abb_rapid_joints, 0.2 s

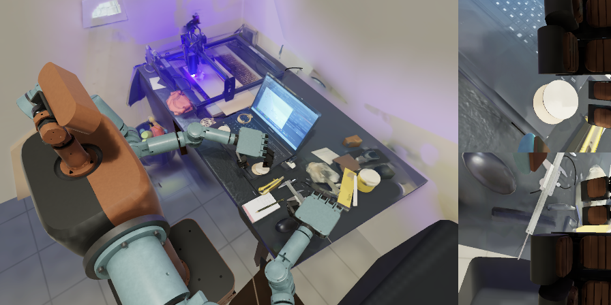R joints 121 -60 25 84 -68 -40 -71, 508 -277 144, 10 7 -99, -97 21 -8, 52, tips -73 -70 110, -84 -132 118, -62 -145 115, -14 -81 62, 5 -92 53. L joints -107 -107 -81 66 -58 -30 -87, 509 10 104, 2 22 -97, 91 -41 -7, 58, tips -74 72 109, -83 140 115, -59 152 113, -12 82 60, 8 92 53. Camera 57 -418 977, 36 49 -79, 80 -60 0
T_ROB_R: MoveAbsJ [120.8,-60.4,24.7,83.9,-68.5,-40.5,-71.3], vmax, fine, tool0;
T_ROB_R: g_MoveTo 52.1;
T_ROB_R: Set_thumb [-73.0,-70.1,110.4];
T_ROB_R: Set_index [-83.6,-131.7,117.7];
T_ROB_R: Set_middle [-61.6,-145.5,115.5];
T_ROB_R: Set_ring [-14.0,-81.5,62.0];
T_ROB_R: Set_little [5.5,-91.8,53.0];
T_ROB_L: MoveAbsJ [-107.0,-107.4,-81.5,66.3,-57.9,-30.3,-87.0], vmax, fine, tool0;
T_ROB_L: g_MoveTo 57.7;
T_ROB_L: Set_thumb [-73.9,72.4,109.0];
T_ROB_L: Set_index [-82.8,140.3,115.2];
T_ROB_L: Set_middle [-59.4,151.9,113.3];
T_ROB_L: Set_ring [-12.1,82.2,60.4];
T_ROB_L: Set_little [8.4,91.6,53.0];

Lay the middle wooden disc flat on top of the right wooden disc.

Stop;
